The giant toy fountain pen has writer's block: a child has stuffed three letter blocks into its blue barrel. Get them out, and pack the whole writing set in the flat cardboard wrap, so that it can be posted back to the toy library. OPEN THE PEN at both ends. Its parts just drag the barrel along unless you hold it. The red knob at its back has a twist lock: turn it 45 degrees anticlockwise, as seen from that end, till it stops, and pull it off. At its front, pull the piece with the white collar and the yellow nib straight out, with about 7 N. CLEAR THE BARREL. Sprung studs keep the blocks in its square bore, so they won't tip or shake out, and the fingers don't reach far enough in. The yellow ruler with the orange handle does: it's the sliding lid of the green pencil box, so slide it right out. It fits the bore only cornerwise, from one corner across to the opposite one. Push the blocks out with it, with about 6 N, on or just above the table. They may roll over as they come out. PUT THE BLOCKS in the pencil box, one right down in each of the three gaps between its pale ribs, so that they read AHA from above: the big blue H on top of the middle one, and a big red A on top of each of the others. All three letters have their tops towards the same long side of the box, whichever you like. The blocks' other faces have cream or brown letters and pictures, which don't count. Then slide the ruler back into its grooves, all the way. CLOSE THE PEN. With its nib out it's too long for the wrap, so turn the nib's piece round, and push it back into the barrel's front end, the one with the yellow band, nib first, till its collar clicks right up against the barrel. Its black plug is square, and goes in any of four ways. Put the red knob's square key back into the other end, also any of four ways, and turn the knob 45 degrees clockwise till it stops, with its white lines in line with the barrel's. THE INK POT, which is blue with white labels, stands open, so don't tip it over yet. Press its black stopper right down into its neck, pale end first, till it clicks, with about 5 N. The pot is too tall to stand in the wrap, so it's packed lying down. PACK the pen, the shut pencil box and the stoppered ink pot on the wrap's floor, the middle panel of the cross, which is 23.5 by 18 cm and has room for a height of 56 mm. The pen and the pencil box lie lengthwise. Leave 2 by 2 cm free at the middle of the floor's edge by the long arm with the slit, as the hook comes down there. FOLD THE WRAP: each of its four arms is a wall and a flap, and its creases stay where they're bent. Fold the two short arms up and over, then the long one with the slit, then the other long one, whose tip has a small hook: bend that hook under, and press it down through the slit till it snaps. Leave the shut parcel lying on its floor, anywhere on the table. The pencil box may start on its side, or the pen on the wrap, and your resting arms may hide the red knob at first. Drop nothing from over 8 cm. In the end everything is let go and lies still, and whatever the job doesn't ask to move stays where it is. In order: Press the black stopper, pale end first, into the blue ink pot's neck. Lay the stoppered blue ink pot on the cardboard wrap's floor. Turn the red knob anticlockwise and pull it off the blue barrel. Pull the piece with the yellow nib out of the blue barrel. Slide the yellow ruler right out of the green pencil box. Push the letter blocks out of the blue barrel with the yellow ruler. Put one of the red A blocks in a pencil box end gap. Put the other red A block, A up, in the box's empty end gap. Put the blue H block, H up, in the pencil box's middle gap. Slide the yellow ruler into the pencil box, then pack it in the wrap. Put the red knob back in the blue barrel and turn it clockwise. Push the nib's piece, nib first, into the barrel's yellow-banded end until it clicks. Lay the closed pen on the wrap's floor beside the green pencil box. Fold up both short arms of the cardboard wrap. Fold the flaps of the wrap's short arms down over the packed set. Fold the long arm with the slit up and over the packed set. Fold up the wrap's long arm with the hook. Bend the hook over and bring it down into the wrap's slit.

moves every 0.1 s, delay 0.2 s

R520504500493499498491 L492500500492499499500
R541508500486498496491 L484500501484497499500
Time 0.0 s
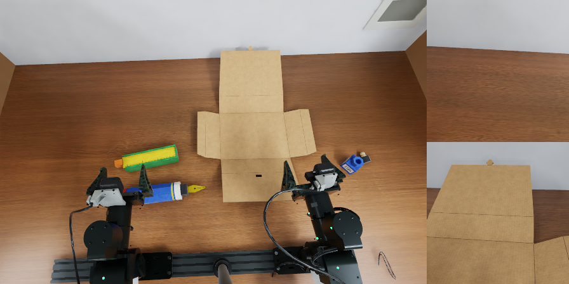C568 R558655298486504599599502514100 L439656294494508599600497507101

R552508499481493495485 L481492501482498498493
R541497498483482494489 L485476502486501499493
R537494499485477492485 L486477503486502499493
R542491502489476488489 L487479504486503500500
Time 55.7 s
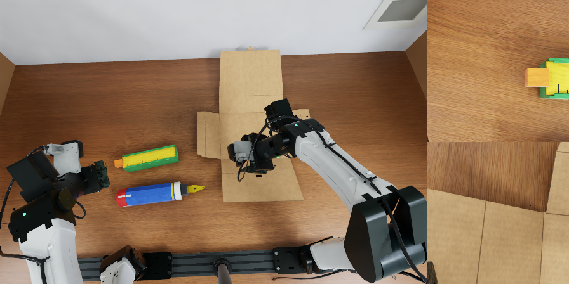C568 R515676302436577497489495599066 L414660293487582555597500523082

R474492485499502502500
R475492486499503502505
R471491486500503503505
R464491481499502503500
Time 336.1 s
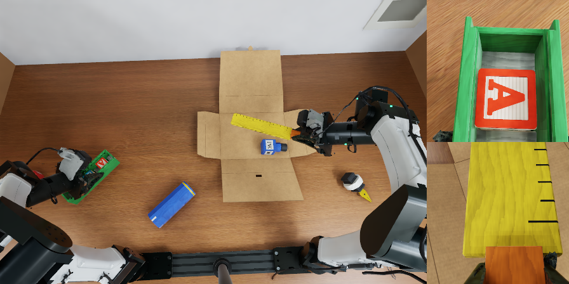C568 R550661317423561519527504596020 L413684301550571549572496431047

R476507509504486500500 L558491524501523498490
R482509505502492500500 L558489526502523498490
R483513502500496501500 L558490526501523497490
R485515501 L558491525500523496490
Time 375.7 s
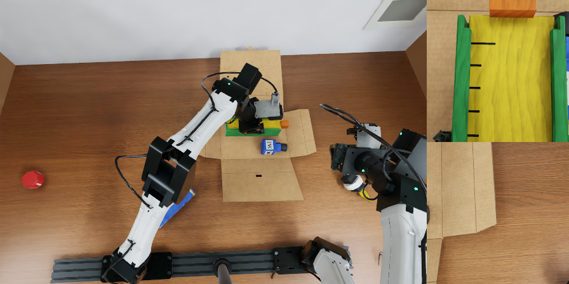C568 R586654305503576565600501495078 L537682335555584498502497400047

R502510495497501500500 L499494501
R502509495497502500500 L499494501
R501509495497502500500 L500494501
R501509495497502501500 L500494501
R502509495497501501500 L500494501
R501509495497501501500 L500494501
R501509496497501500500 L500493501
R501509496497501501500 L500494501
R501510495497501501500 L500494501
R503514492495503500500 L500494501
R506522486492507500500 L500494501
R507526482490509499500 L500494501
R506524484491508500500 L500494501
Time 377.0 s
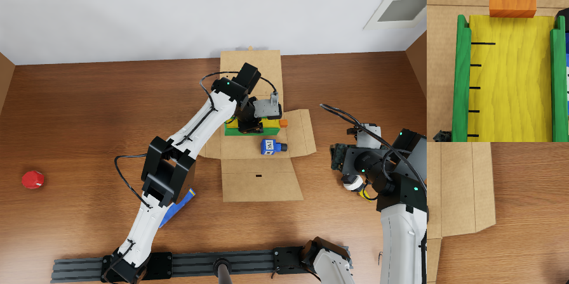C568 R586654304504577564600500494078 L537682335554584499503497400047

R505516488494506500500 L500494501
R503512491496504500500 L500494501
R502512492496503501500 L500494500
R501512492497503501500 L500494500
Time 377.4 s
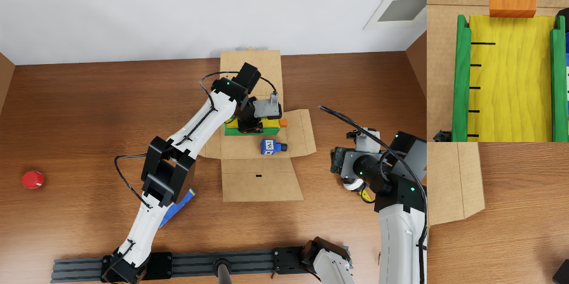C568 R588657302507579560599499489078 L537682335554584499503497400047

R501512492497502501500 L500494500
R501511493497502501500 L500494500
R501510494497502501500 L500494500
R501510493497502501500 L500495500
R501510493497502501500 L500496500
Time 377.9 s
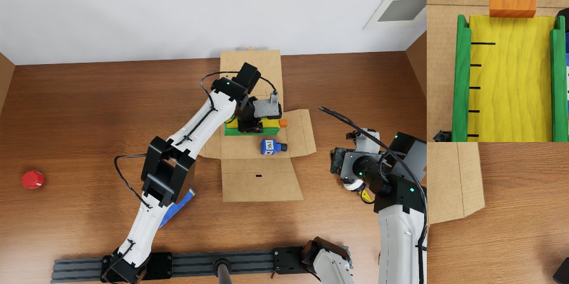C568 R588658302508580560599499489078 L537681335555584499503497400047

R501510494497502501500
R501510494497502501500
R501510493497502501500
R501510493497502501500
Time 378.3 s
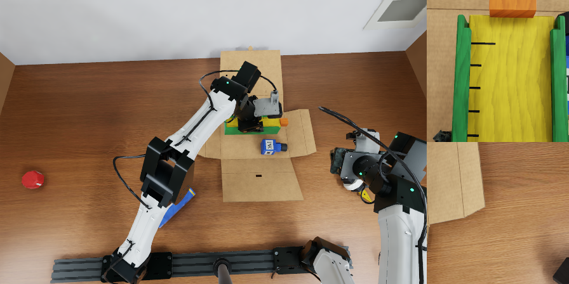C568 R588658302508580560599499489078 L537680335555584500503498400047

R501510493497502501500
R501510493497502501500
R501510493497502501500
R501509494497502500500
R502506496
R502503498
R501502499
